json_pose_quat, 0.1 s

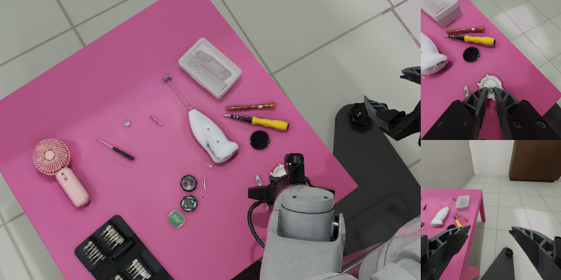R 253 -194 170, 80 14 -58, 15 -99 -3, 79. L 221 10 14, 40 -22 -89, -49 -87 -1, 10. Camera 81 246 1133, 24 -13 -96, -48 -88 0
{"right": {"position": [0.253, -0.194, 0.170], "rotation": [0.047, -0.886, -0.063, -0.456], "gripper": 0.079}, "left": {"position": [0.221, 0.010, 0.014], "rotation": [0.055, 0.940, -0.250, 0.227], "gripper": 0.010}}

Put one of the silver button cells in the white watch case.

{"left": {"position": [0.222, 0.009, 0.014], "rotation": [0.059, 0.938, -0.253, 0.229], "gripper": 0.025}}
